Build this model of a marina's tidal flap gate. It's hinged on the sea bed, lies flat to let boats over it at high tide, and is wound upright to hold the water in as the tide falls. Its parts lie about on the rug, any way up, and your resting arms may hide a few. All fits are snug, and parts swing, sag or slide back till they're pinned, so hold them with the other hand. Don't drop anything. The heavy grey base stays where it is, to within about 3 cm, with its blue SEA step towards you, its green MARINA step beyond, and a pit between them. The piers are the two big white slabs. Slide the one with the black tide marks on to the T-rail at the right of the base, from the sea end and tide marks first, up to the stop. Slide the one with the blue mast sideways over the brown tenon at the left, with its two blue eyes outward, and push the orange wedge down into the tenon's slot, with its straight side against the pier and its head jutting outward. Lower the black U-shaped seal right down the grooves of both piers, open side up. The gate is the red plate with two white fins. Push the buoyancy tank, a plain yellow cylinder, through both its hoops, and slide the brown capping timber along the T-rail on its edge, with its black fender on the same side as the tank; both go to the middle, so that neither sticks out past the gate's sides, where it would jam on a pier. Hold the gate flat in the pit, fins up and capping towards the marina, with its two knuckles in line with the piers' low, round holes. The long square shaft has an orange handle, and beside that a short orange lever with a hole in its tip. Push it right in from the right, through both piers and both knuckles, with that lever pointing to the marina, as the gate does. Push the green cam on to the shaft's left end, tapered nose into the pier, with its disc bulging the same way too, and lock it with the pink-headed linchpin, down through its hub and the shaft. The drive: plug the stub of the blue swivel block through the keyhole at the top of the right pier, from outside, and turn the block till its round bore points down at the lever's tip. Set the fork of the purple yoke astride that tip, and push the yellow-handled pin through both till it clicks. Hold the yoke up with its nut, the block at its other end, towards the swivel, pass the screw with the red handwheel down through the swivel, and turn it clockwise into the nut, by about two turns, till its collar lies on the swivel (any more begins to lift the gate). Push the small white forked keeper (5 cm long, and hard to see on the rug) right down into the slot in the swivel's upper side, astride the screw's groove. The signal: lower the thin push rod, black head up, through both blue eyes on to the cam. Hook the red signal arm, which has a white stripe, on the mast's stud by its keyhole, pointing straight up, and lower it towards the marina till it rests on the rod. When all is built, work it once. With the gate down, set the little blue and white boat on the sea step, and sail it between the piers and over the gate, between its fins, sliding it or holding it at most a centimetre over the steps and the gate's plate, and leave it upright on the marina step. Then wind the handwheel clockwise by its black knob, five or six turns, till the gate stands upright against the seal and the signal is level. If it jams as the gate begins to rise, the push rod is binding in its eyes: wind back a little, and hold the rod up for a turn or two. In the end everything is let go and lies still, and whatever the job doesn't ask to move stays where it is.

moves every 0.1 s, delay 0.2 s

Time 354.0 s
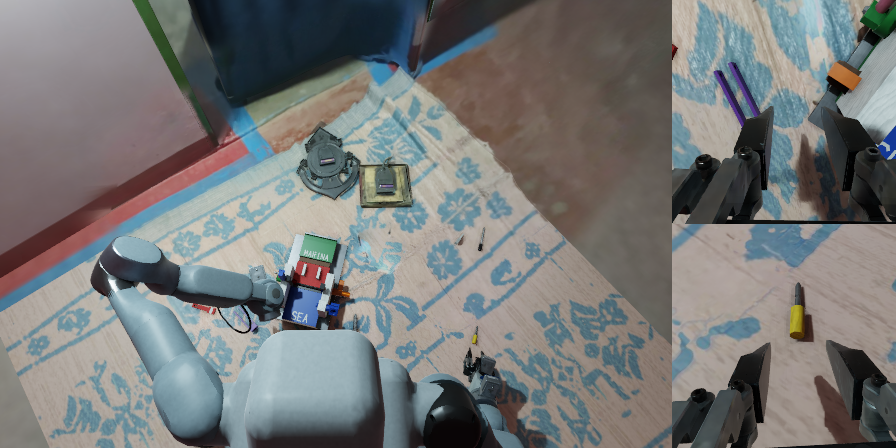C570 R616876277520570568596499472039e598744181 L437856312478595522591513539031e387724303

L488524484513490504500
L486524485514489505500e476571438
L486524482513487504500e474575418
L487523481511487504500e485562422
L488519483506490503500
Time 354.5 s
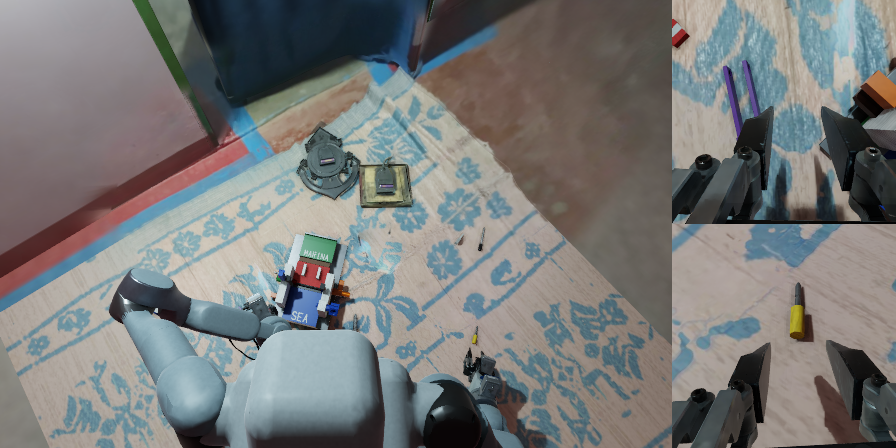C570 R616876277520570568596499472039e598744181 L433866307465584541582506557031e386748286

L491514489506493502500
L492510495507494502500e502524460
L493512490504494502500
L493510493504496502500
L494507496504497502500e504514472
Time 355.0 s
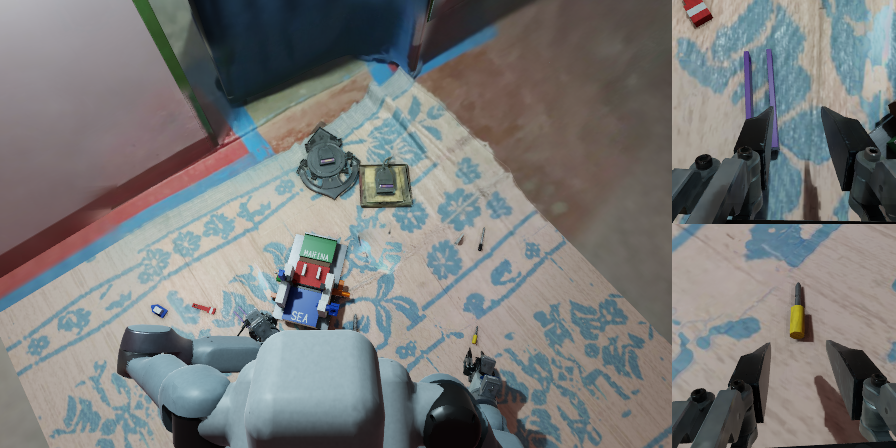C570 R616876277520570568596499472039e598744181 L430872302458579545575502566031e385764265

L494506495502497501500
L496506495502497501500
L496505498504497502500
L495506495503497502500e506511475
L495505495e502506482
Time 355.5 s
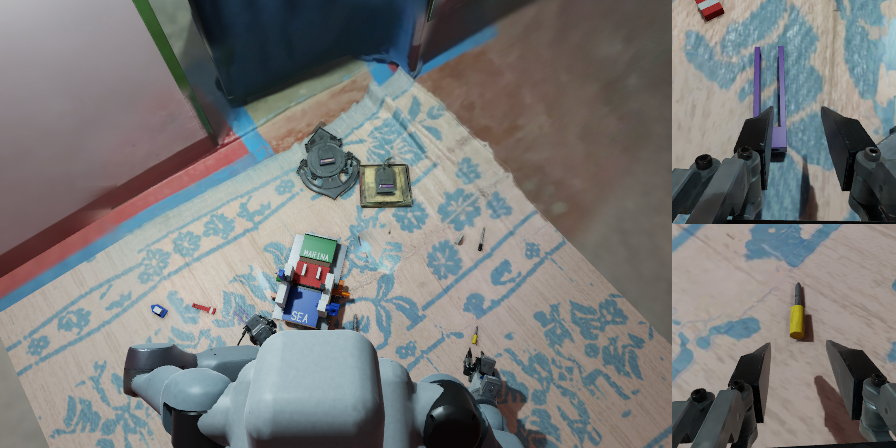C570 R616876277520570568596499472039e598744181 L429874302454574549573499569031e387769255

L497503498
hold
hold
hold
hold
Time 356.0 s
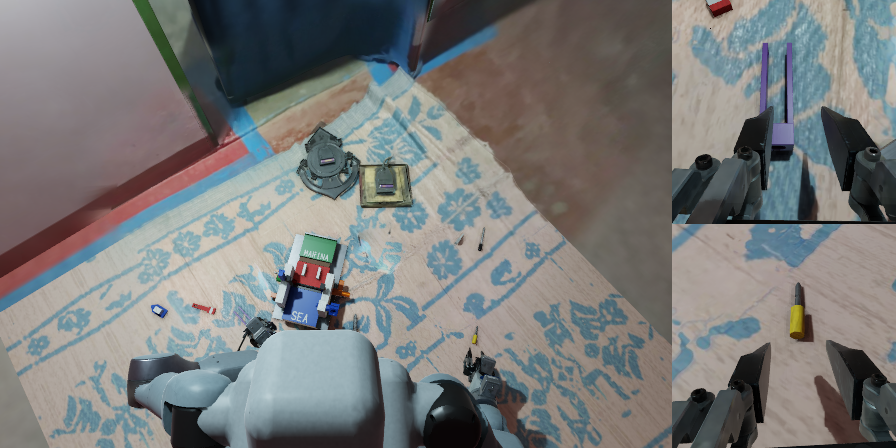C570 R616876277520570568596499472039e598744181 L427875301453573549571499570031e388771250

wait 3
L497505502500500499486
L494509504499499499486
L488514505499499500491e501503482
L488515508e502505477
L488513502499498500500
L491510503
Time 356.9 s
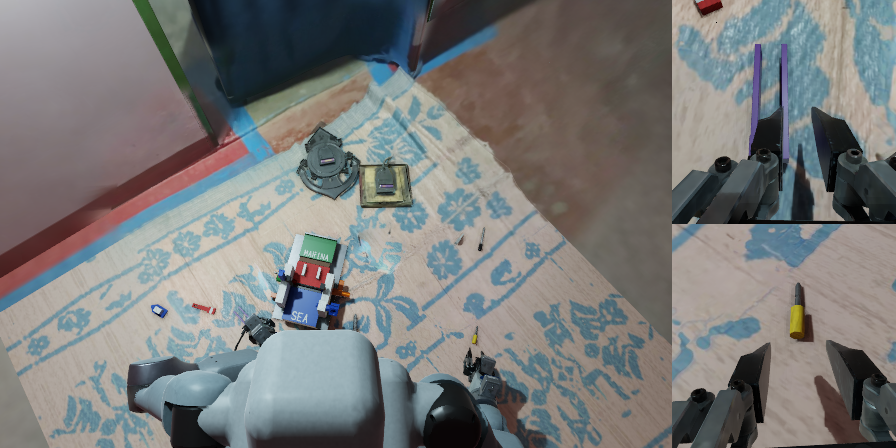C570 R616876277520570568596499472039e598744181 L424881303454575548571499570018e389772246

L494508505e504504483
L495506503e505505478
L495506499
L495506502
L496506504e505504485
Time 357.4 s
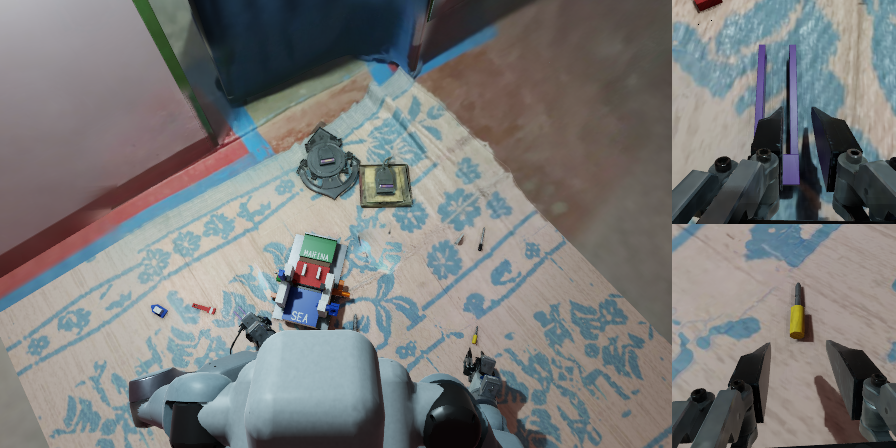C570 R616876277520570568596499472039e598744181 L422885305454575547571499571018e391774239

L496504503e506504480
L496505499
L495505501
L497503501
L499500501e502501492
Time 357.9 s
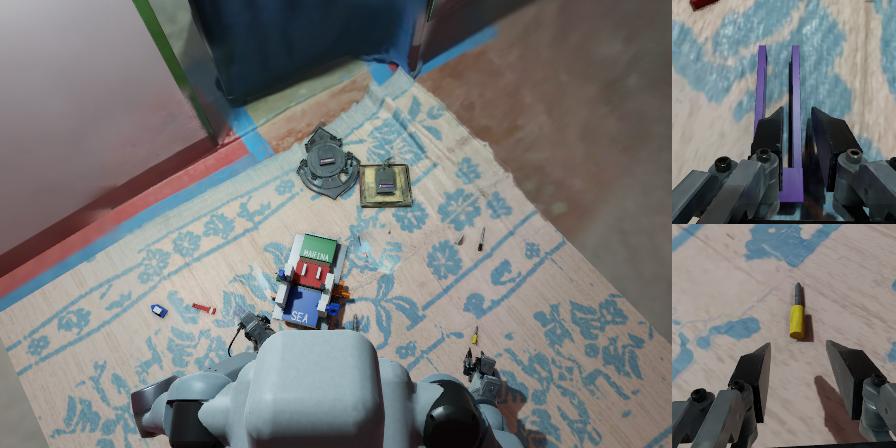C570 R616876277520570568596499472039e598744181 L420887306453575547571499571018e393776234

L500499501500500499481e502501492
L500500498500500499481
L500500499500500500490
hold
hold
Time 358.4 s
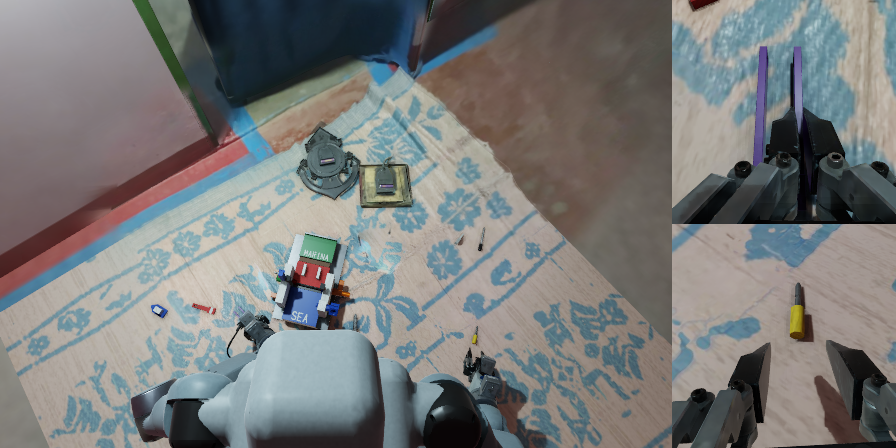C570 R616876277520570568596499472039e598744181 L420887307454575547571499571005e394776233

hold
hold
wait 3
R502504504498502501487
R503508507495504502487
R504510514494505503491
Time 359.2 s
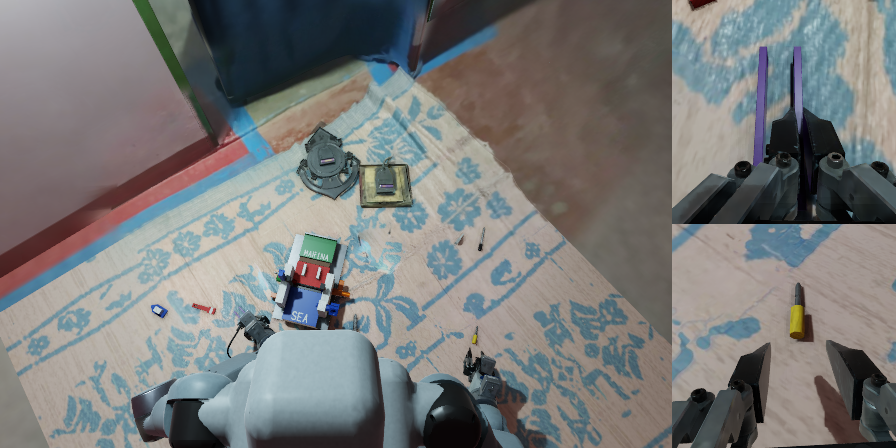C570 R616877277521572566596499471035e598745182 L420887306454575547571499571005e394776233

R505510516494505502500
R505507514496503501500
R502506511
R502507507499501500500
R502507503
